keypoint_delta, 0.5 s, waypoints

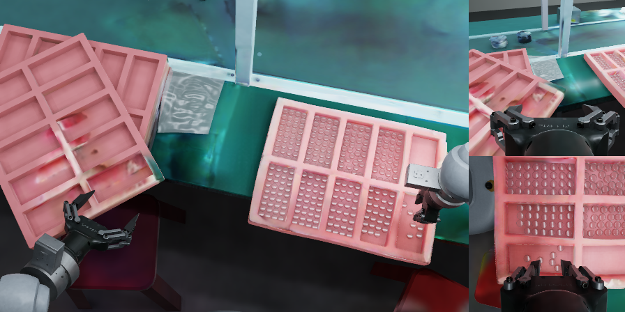R 402 1192 261, 0 100 0, 23 0 97, 34. L -236 1074 253, 37 59 72, 89 1 -46, 102. Camera 1249, 0 95 31, 100 0 0

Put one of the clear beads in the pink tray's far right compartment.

R501542507503501515497501485
